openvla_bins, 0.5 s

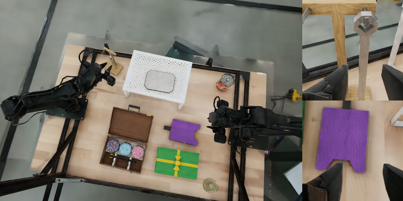R 268 102 937, -46 17 87, 17 -95 27, 34. L -229 -185 1091, 49 -67 55, 85 51 -14, 28. Camera 1147, 0 -27 -96

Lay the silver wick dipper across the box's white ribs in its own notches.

128 128 128 128 128 128 108 136 118 138 128 129 127 89
